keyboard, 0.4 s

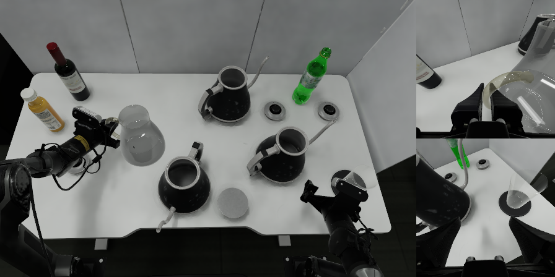R 362 755 215, 18 66 73, 92 16 -37, 100. L -263 753 426, 39 48 79, 89 3 -46, 11. Camera 850, 4 89 45, 100 -4 0

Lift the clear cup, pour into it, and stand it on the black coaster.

R> d58 r21 s12 e9 l8 L> r1 x11
